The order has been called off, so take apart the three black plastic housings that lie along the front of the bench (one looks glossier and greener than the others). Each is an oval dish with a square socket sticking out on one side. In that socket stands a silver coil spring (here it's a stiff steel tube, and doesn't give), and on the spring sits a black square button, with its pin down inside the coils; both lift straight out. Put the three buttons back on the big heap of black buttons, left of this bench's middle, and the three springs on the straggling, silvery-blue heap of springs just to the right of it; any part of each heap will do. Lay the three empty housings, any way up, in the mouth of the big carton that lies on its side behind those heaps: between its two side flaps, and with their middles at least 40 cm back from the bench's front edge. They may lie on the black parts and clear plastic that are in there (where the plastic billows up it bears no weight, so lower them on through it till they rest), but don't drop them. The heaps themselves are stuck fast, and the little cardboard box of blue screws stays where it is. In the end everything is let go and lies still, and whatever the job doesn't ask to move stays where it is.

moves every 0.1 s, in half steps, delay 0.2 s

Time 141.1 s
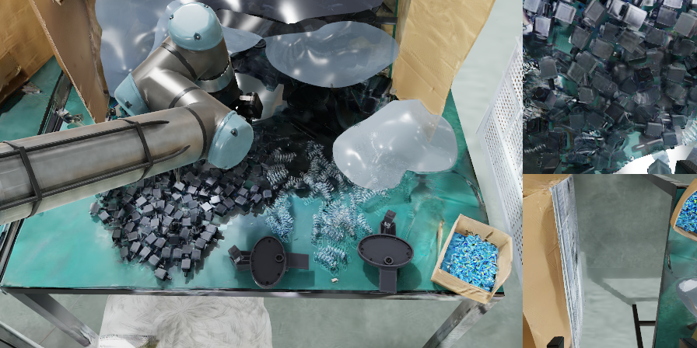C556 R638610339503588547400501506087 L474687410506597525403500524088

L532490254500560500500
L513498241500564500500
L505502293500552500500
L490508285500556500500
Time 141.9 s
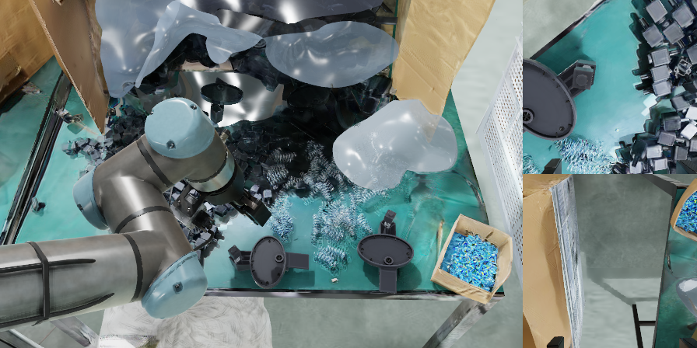C556 R638610339503588547400501506087 L480685352517597519427500568088

L485510439500516500500
L491506468500508500500
L494504484
L498504491
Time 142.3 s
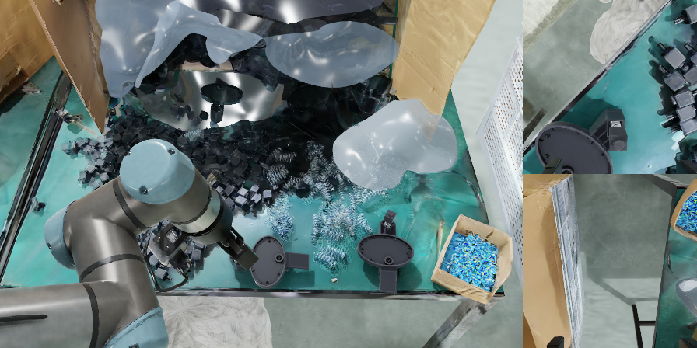C556 R638610339503588547400501506087 L478686341520597517434500575088

L499502496
L499502498
L499502498
hold
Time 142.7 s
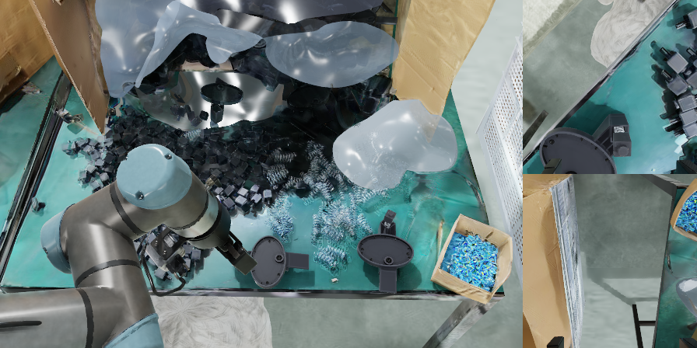C556 R638610339503588547400501506087 L477687339520597517435500576088

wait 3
L500514503498500501460
L500524506498500501460
L501534510498498501460
L499532511
L499534508500498500467
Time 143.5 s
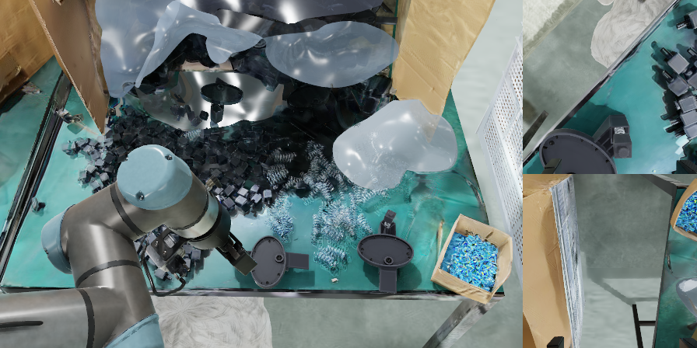C556 R638610339503588547400501506087 L478687339520597517435500576084

L498534507500498500482
L500534506
L498534504
L498528504
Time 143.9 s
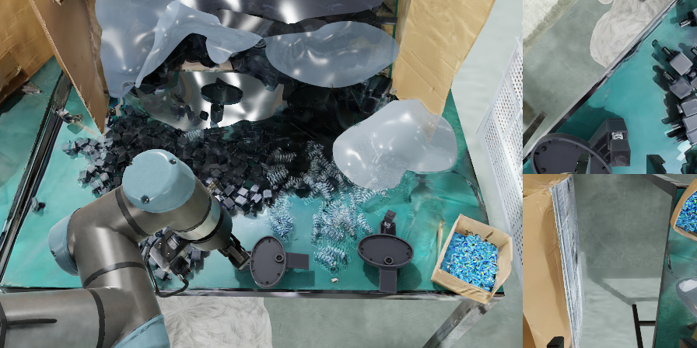C556 R638610339503588547400501506087 L478692340520597517434500576048

L500526503
L498524501
L498518501500498500460
L498514501500498500460
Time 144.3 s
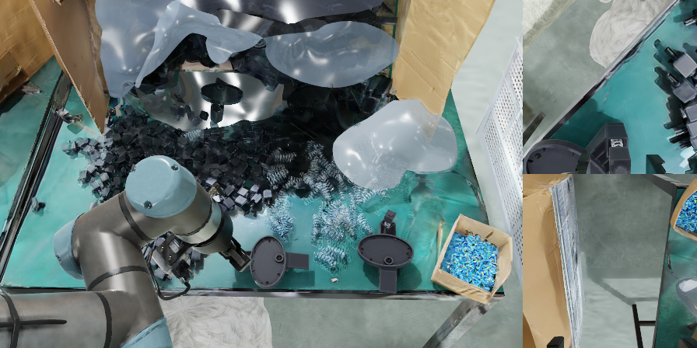C556 R638610339503588547400501506087 L478695341520597517434500575048

L498510501500498500460
L498506501
L498504501500500500462
L498504501501500502477
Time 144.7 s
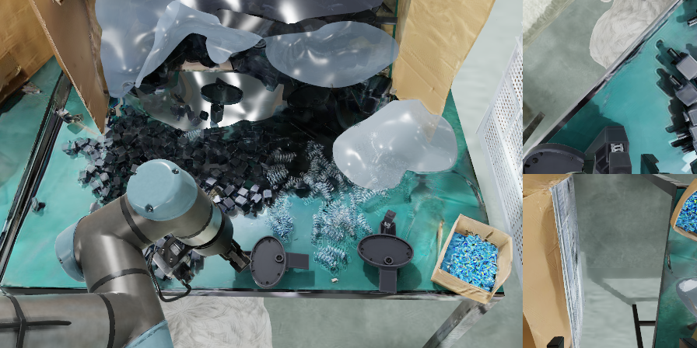C556 R638610339503588547400501506087 L477696341520597517434500575032

L498504501500500503485
L498502501500500503485
L500502500498500501485
hold
hold
